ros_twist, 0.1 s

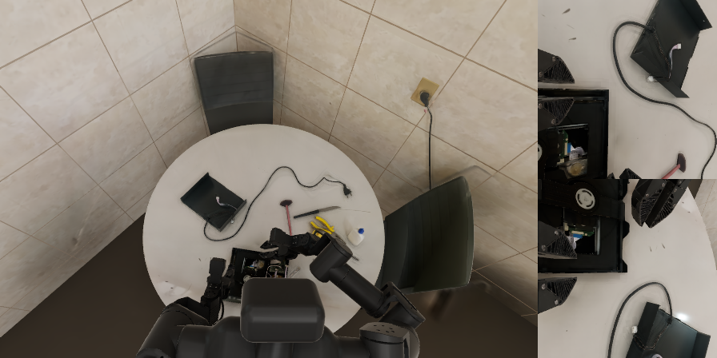R 351 48 78, 4 67 -74, 100 -6 0, 22. L 272 180 75, 68 -4 -73, -5 -100 1, 18. Camera 13 21 1236, 49 3 -87, 9 -100 2

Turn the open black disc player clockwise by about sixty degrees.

right_twist: {linear: {x: 0.000, y: -0.010, z: -0.002}, angular: {x: 0.00, y: 0.01, z: -0.04}}
right_gripper: {position: 0.022}
left_twist: {linear: {x: 0.000, y: 0.000, z: 0.000}, angular: {x: 0.00, y: 0.00, z: 0.00}}
left_gripper: {position: 0.017}
